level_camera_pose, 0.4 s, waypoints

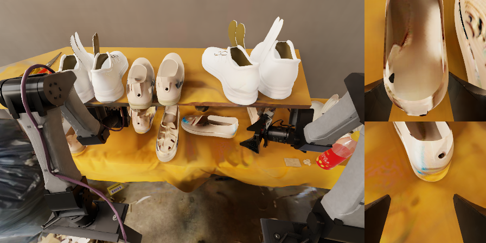R 238 566 404, -80 34 50, 53 2 85, 87. L -318 581 544, 9 40 91, 100 0 -10, 66. Camera 609, -3 76 65, 100 4 0
R560641351420534550553502585087 L421645386509540591600500490066

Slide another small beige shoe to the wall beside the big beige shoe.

R556643352420533550554503584087 L421644386510538592599500490087
